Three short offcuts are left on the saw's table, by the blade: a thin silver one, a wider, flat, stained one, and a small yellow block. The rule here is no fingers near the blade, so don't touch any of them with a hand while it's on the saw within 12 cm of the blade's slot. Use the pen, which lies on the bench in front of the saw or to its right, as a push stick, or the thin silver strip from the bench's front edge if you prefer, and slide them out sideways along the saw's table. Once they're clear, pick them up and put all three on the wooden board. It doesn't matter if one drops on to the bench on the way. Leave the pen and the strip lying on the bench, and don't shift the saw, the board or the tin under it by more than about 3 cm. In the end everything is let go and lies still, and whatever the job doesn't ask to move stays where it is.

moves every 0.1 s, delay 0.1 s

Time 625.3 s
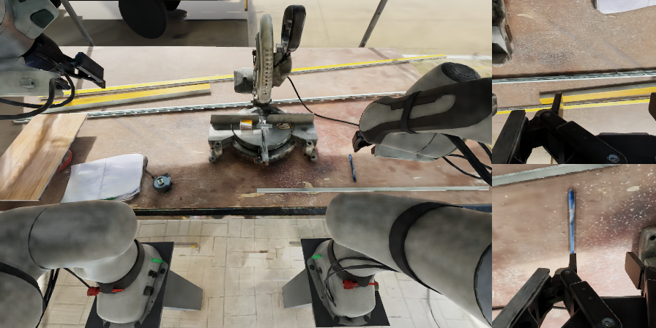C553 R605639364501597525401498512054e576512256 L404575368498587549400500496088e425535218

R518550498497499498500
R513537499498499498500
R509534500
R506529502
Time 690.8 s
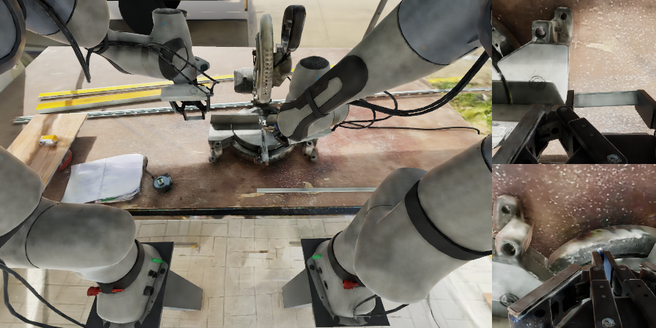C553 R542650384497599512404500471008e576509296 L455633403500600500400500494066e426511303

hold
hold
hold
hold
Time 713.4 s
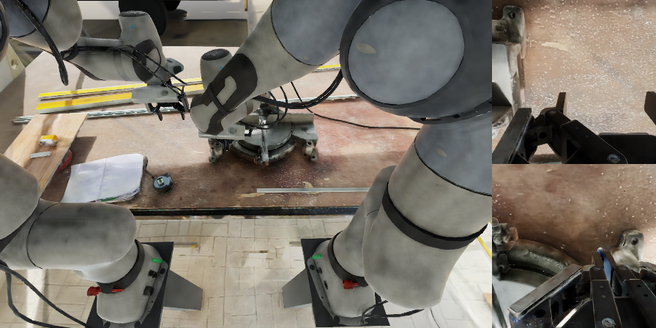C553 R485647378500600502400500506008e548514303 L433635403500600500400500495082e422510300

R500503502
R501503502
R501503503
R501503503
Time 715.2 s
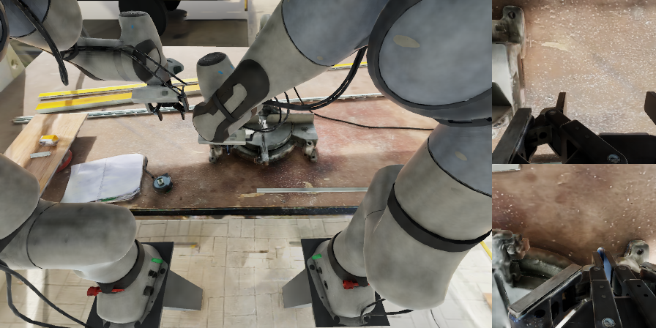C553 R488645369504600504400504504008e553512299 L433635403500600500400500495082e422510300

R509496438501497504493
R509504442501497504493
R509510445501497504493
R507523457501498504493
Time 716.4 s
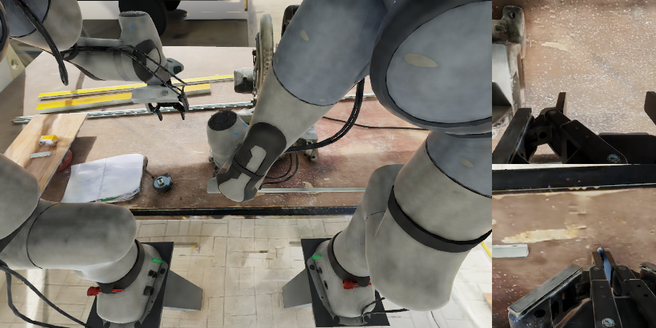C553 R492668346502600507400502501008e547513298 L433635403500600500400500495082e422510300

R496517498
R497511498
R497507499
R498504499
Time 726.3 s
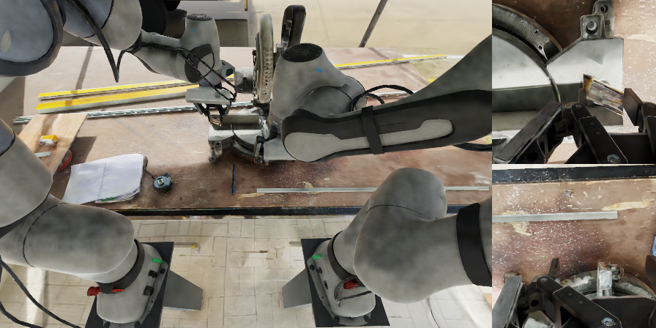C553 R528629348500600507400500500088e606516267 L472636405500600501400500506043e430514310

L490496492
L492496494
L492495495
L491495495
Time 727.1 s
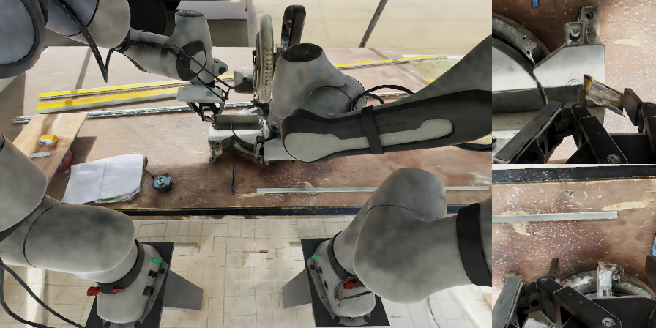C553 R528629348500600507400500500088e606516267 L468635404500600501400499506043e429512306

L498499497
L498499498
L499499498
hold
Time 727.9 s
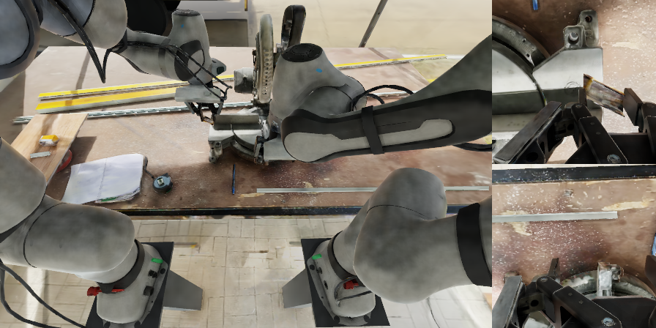C553 R528629348500600507400500500088e606516267 L468634403501600500400501506043e428512305

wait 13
L488501498
L475501494
L462501490500499500490
L452501486
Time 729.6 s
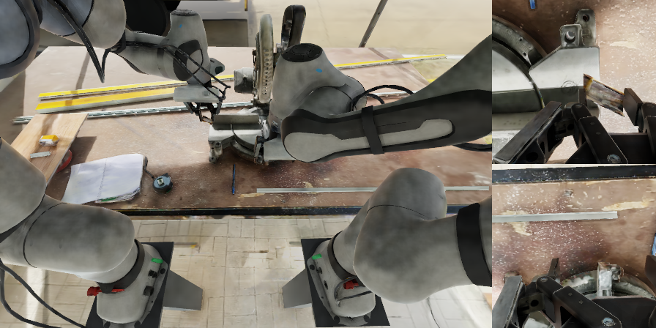C553 R528629348500600507400500500088e606516267 L465634403501600500400501505043e428512305

L449500483500499500490
L448499480
L449499479501499500490
L451499479
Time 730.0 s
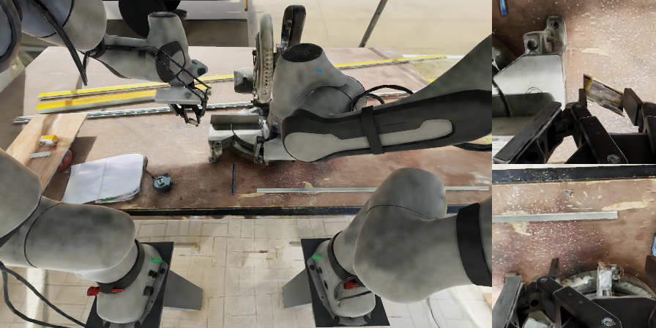C553 R528629348500600507400500500088e606516267 L449635400501600499400501503043e425510300

L451499479501499501490
L451499480
L453500481501499500490
L452500481
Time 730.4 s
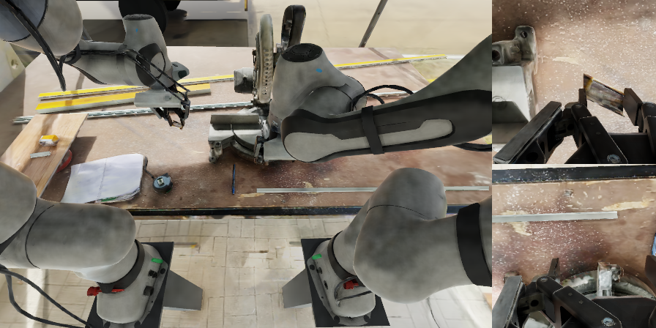C553 R528629348500600507400500500088e606516267 L435635397500600500400500501043e423509295

L452500481501499500490
L453500481
L453500481
L453500481500500500490
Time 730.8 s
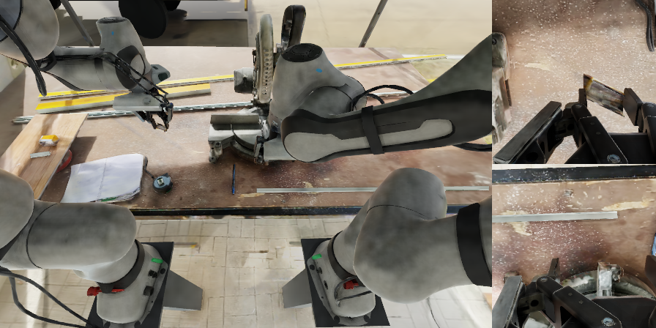C553 R528629348500600507400500500088e606516267 L421635393501600500400501499043e421508292

L453500481500499501490
L452500481
L453499481
L452499480501500501490
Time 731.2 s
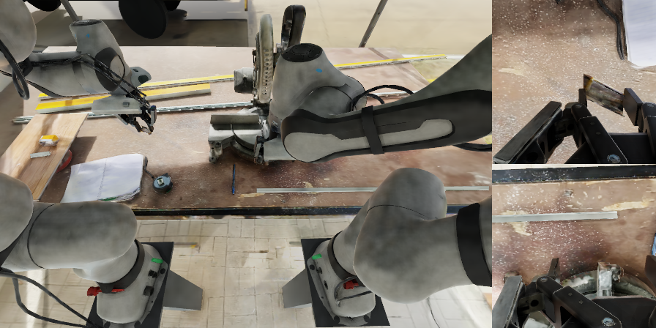C553 R528629348500600507400500500088e606516267 L407635390502600499400501497043e419508289

L451499480
L451499480
L452500481500500502490
L452500481
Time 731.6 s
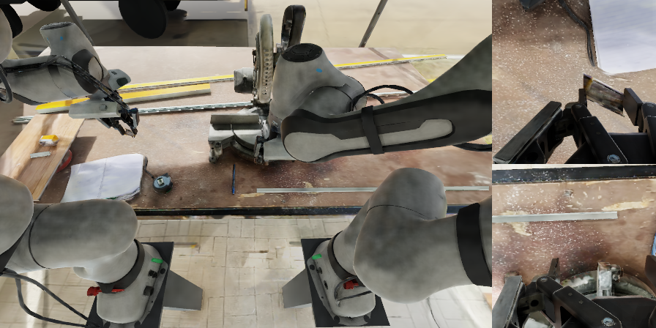C553 R528629348500600507400500500088e606516267 L393635386503600500400503495043e417508288

L451500481
L450500481500501503490
L450500482499501503490
L449500483499501504490
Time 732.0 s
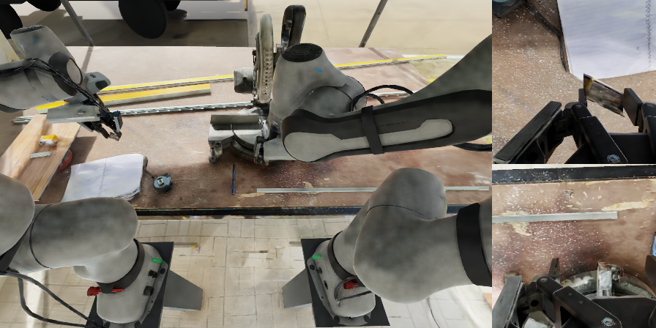C553 R528629348500600507400500500088e606516267 L380635382503600501400504493043e415508287

L448500484499501504490
L447500485499501504490
L446501486498501504490
L445502487497501504490
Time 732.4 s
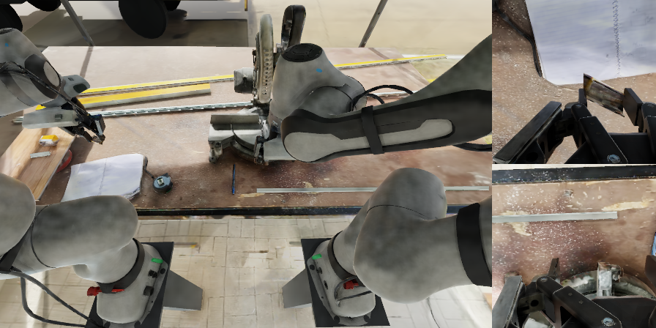C553 R528629348500600507400500500088e606516267 L368634378503600502400503492043e413508286

L444504487497501504490
L443506487496501503490
L444507487496501503490
L444507487496501503490
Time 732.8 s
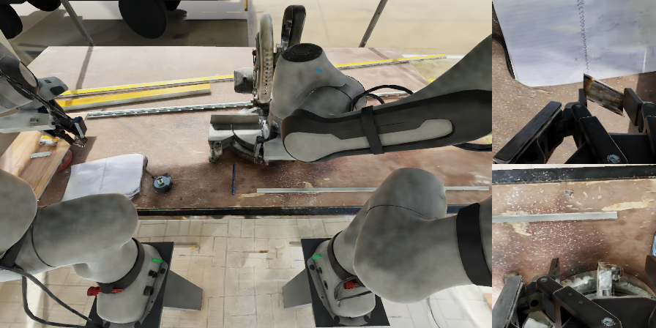C553 R528629348500600507400500500088e606516267 L353634374502600504401502490043e411508288

L445507488496501502490
L446507488496500502490
L447506488496500501490
L447506488496500500490
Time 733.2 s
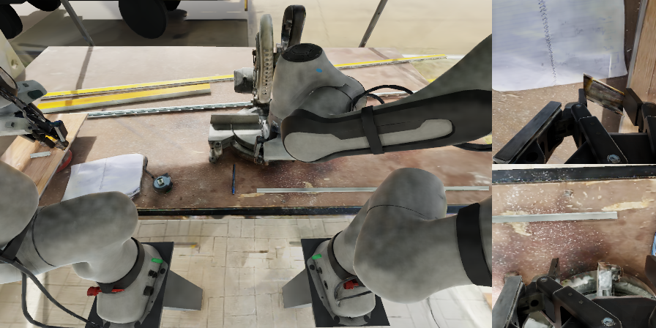C553 R528629348500600507400500500088e606516267 L338634370499600503401500489043e407509292

L449506489496500499490
L449507489497500499490
L449509489497499499490
L450510489497499499490
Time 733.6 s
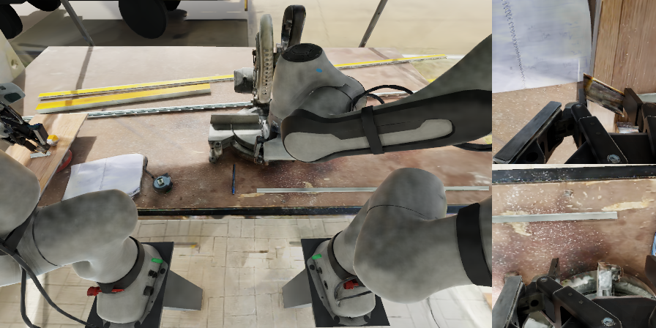C553 R528629348500600507400500500088e606516267 L323634367499600503401499488043e403511297

L453519489496500498490
L456527490496500498490
L462531491496501498490
L470538494496501499490
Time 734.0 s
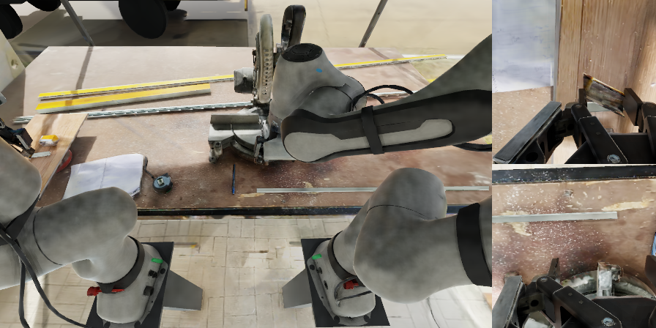C553 R528629348500600507400500500088e606516267 L311638363499600502401500486043e398514304

L476541496497501499490
L483537499
L489532500
L492522501
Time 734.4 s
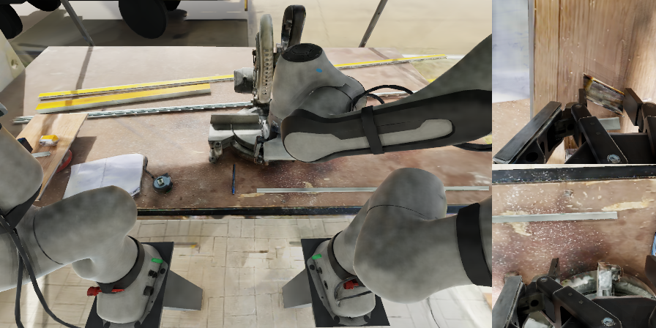C553 R528629348500600507400500500088e606516267 L307647362500600500401500486043e394518310

L494514502
L495508502500501500525
L495506501500501500525
L495506500500501500525
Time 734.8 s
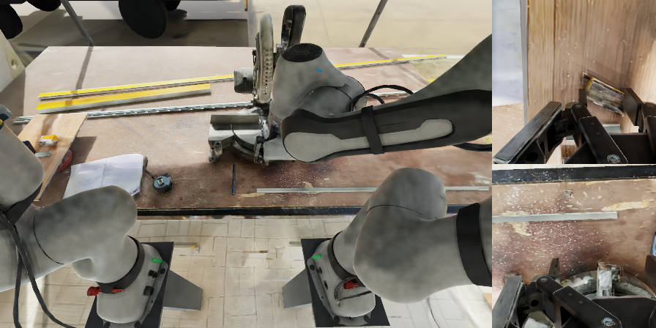C553 R528629348500600507400500500088e606516267 L306649363500600500401500486048e392519312

L496506500500501500520
L496506500500501500508
L497506500
L498504501
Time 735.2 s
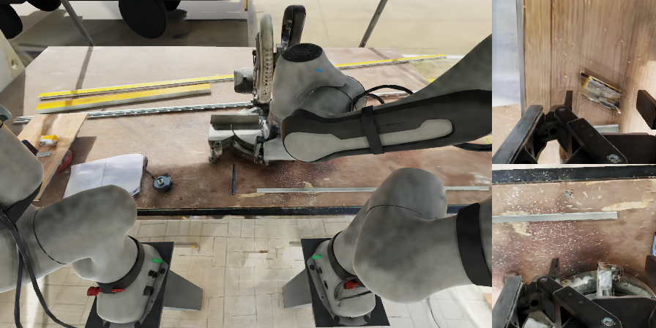C553 R528629348500600507400500500088e606516267 L306650362500600500401500487068e392520312

L499502501
hold
hold
hold
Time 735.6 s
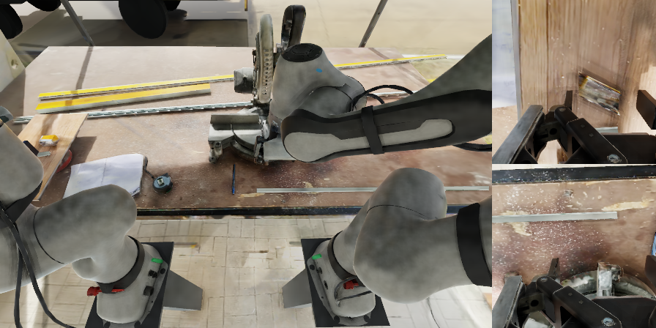C553 R528629348500600507400500500088e606516267 L305651363500600500401500487068e391520313

hold
L501481499
L501464499
L502446499
L505433495
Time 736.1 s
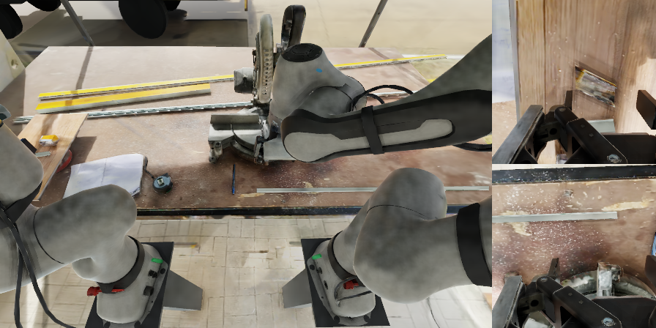C553 R528629348500600507400500500088e606516267 L304646365499600502401500487068e392519311

L506435491
L508442489497499500500
L508462489496499500500
L508480490495499500500
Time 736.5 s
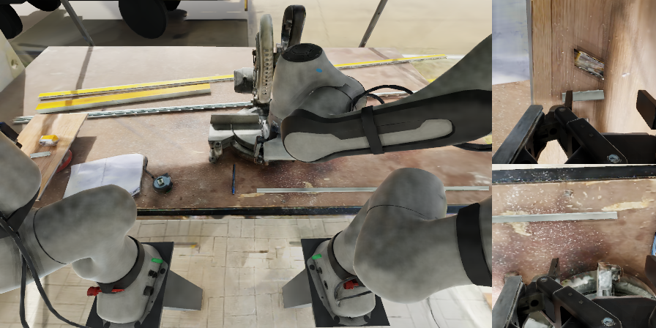C553 R528629348500600507400500500088e606516267 L304630365500600504401501488068e395515305

L507492490495499500500
L505497490495499500500
L505497490495499500500
L504497490495499501500
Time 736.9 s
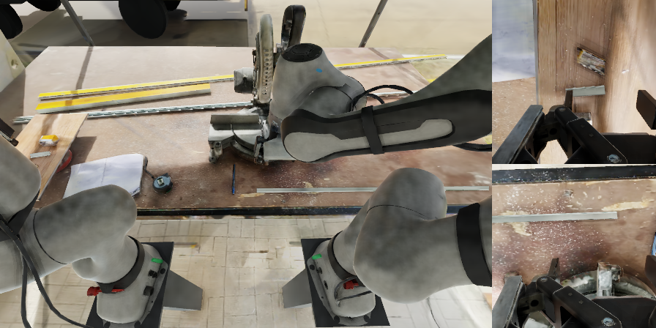C553 R528629348500600507400500500088e606516267 L305628365501600503401501488068e397514303

L503497492496499501500
L503497495
L503497497
L503497498
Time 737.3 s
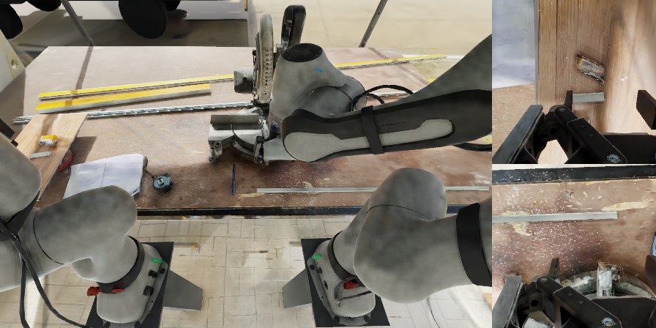C553 R528629348500600507400500500088e606516267 L305628363500600500401500487068e397514303

L502498498
L502499498
L502500499
L502502499
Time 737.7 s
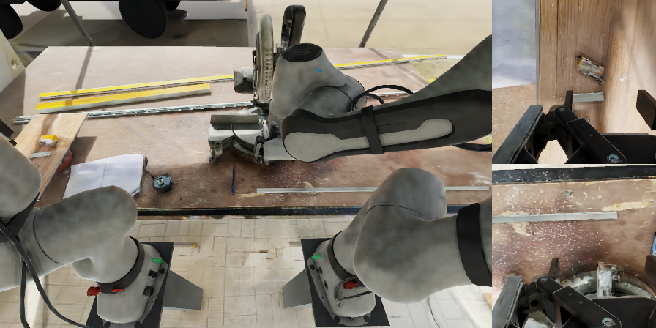C553 R528629348500600507400500500088e606516267 L305627363500600500401500487068e397514303

L501502500
L501501500
hold
hold
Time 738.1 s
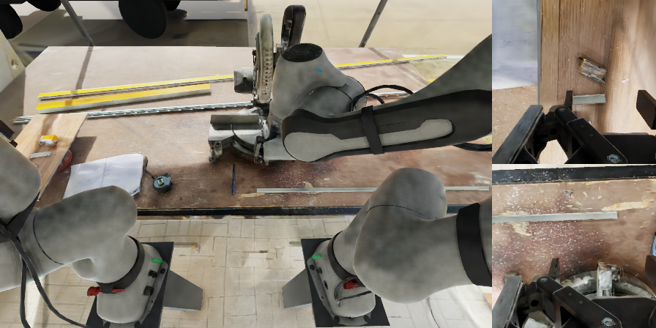C553 R528629348500600507400500500088e606516267 L306627362500600500401500487068e398514303

hold
hold
hold
hold
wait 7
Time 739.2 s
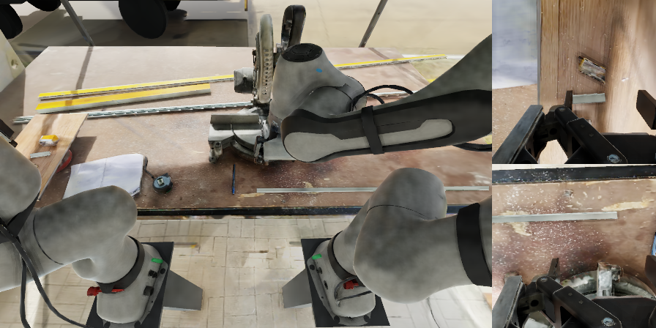C553 R528629348500600507400500500088e606516267 L306627363500600500401500487068e398514302

done
